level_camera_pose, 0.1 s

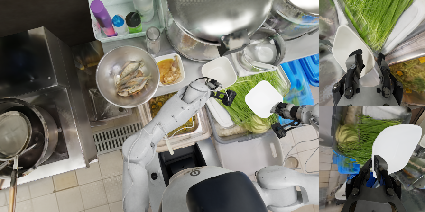R 543 1153 41, -39 91 14, -63 -38 67, 4. L 274 1181 143, 53 82 21, -31 42 -85, 38. Camera 1222, 0 100 5, 100 0 0
R636788260461591514437462567004 L569795286553582521469542415038

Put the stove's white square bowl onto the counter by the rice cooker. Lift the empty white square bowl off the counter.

R636788260461591514437462568000 L569795286554582521469542415044
